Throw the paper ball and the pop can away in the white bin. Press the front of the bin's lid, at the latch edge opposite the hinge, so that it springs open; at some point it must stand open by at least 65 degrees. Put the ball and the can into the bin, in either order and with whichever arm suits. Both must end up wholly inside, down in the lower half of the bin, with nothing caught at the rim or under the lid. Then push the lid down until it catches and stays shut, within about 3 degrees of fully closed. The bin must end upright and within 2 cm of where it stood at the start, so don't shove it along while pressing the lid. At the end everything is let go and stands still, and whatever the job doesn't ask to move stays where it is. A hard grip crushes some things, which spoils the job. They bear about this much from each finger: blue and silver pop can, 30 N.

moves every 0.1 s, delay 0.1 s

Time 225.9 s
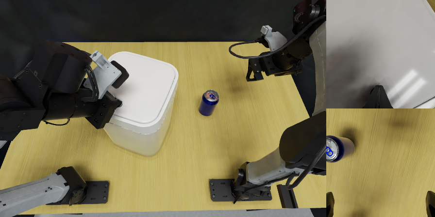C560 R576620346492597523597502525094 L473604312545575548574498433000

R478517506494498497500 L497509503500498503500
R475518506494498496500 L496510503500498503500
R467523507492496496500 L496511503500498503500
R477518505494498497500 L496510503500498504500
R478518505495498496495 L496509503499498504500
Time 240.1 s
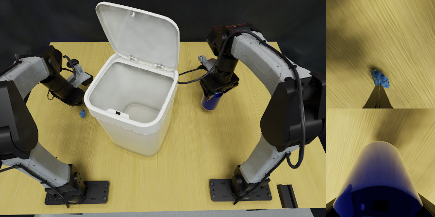C560 R547647345501600496591501541063 L421663346511599512585497448000

L499499498500493500540
L499499496500487501538
L499498494500482501519
L499496492500478502509
L498494493500476502500
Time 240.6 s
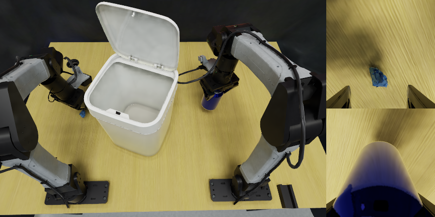C560 R547647345501600496591501541063 L421664345509599511591496459058

L498494493500475502500
L497495493500474502500
L498495492500474502500
L497495492501474502500
L497495493501476502500
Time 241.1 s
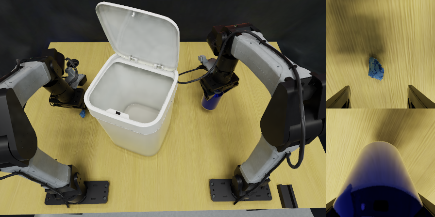C560 R547647346501600496591501541063 L421663342504599511599498488058

L497495493500477502500
L498496496501484502500
L499496497501490501500
L499497497501495501500
L500497498
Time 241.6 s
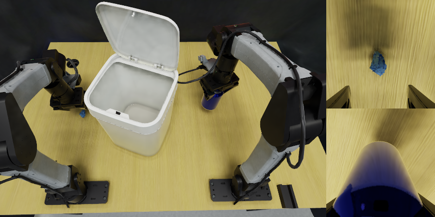C560 R547647346501600496591501541063 L420662341500599511600499509058

L500497498
L500496498
L500497498
L500499499
hold
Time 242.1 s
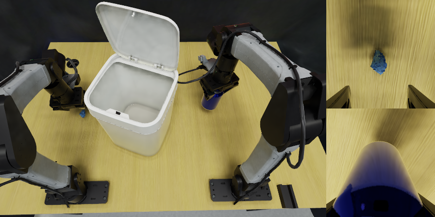C560 R547647346501600496591501541063 L420661340499599512599500511058

hold
hold
L500509500
L500518501
L500529503
L501536503
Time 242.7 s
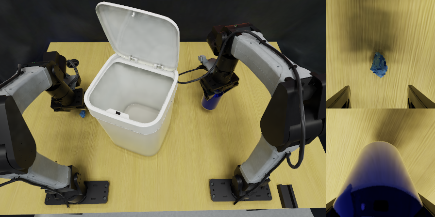C560 R547647346501600496591501541063 L420664341498599515599500511058

L501541501495500499495
L501540500495500499495
L500527500496500500494
L500515498497500500494
L500507499498500500494
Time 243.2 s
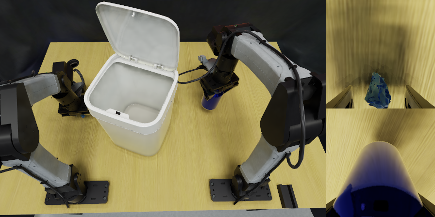C560 R547647346501600496591501541063 L420676342498599513599500511051

L500506500499500500494
L500506500499500499494
L500506500498500499494
L500505499498500499494
L500503500499500500494
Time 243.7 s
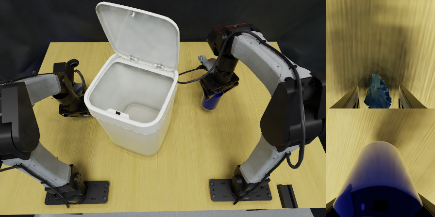C560 R547647346501600496591501541063 L420677342498599512599501510040

L500500501500500500494
L500500501500500500494
L500500501500500500494
L500500501500500500494
L500499502501500500494
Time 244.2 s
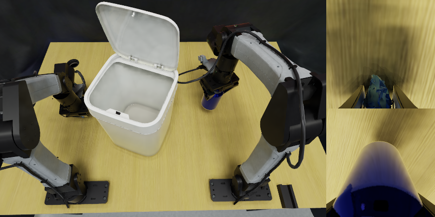C560 R547647346501600496591501541063 L420678342498599511599501510028

L500499501501500500494
L500499502501500500494
L500499501500500500494
L500499501500500500494
L500499501500500500494
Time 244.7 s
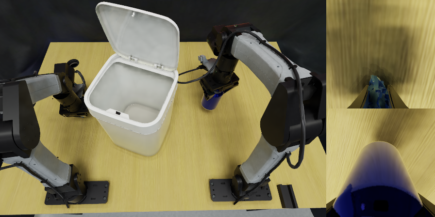C560 R547647346501600496591501541063 L420678342498599511599501510018

L500499501500500500494
L500499501500500500495
L500499501500500500495
L500499501500500500495
L500499501500500500495
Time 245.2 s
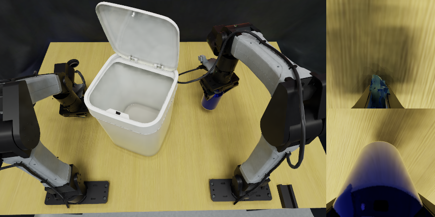C560 R547647346501600496591501541063 L420678342498599511599501510013

L500491501500500500507
L500483500
L500468502
L499454504503500500500
L499446508506500501500
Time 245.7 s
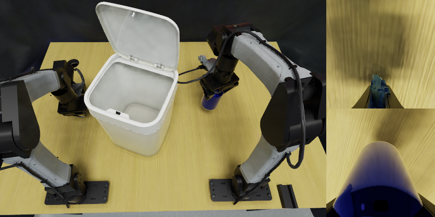C560 R547647346501600496591501541063 L420673340499600506599500510013

L499445509507500501500
L499464506506500501500
L499480504505500500500
L500491500
L500493500
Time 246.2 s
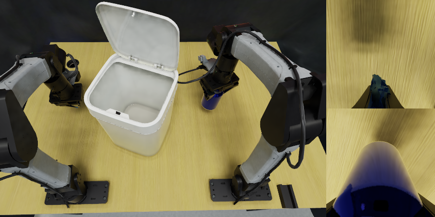C560 R547647346501600496591501541063 L420659342498600510599501510013

L499493500
L499493500
L499494500
L499495500
L500498500
hold
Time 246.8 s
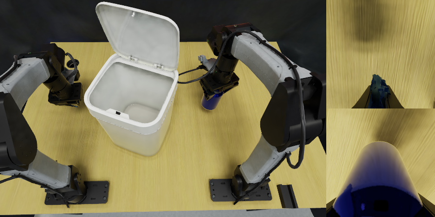C560 R547647346501600496591501541063 L420658342498599512599501510013

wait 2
L502490500502504501500
L504481501503508501500
L507465502507514503500
L510455504509520503500
L513451503510524504500
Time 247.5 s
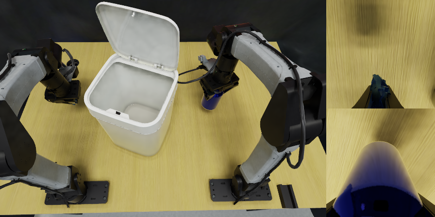C560 R547647346501600496591501541063 L420650342498599515600502504013

L513452504510526505500
L515456502510527506500
L515459501509527506500
L515461499509527507500
L515463499509527507500
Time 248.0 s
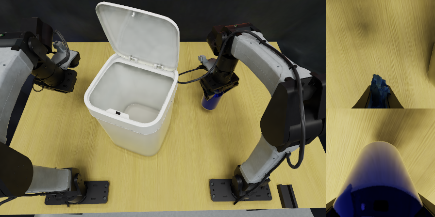C560 R547647346501600496591501541063 L425630342497596529596510476013

L515466499509527508500
L515468499508527509500
L516470499508527509500
L515471499507527510500
L515473499507526511500
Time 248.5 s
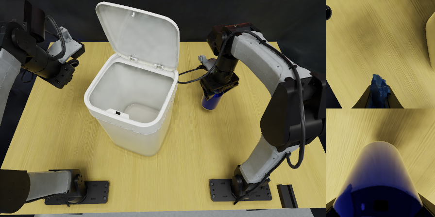C560 R547647346501600496591501541063 L430615341499591542583524449013

L516474500507526512500
L516476500507526512500
L516477500506525513500
L518479501505525514500
L519480502504525514500
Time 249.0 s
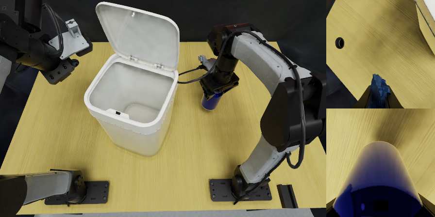C560 R547647346501600496591501541063 L436603340504586551559539429013

L520484504502525514500
L522488506500525515500
L526495506498525515500
L528499506498525514500
L531505503496524513500
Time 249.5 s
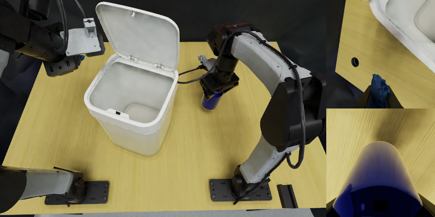C560 R547647346501600496591501541063 L446595339508584553527549417013

L533511501495524513500
L535520499494523511500
L534528497494522510500
L523525498494515507500
L520532498494512506500
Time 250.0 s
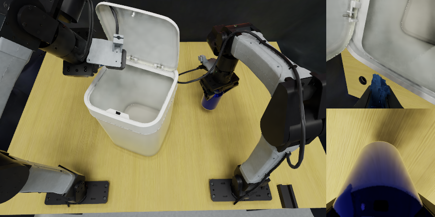C560 R547647346501600496591501541063 L459597336513588546495547412013

L520538497494511505500
L517536495493509505500
L515536494494507504500
L515539495495506503500
L512536494495505503500
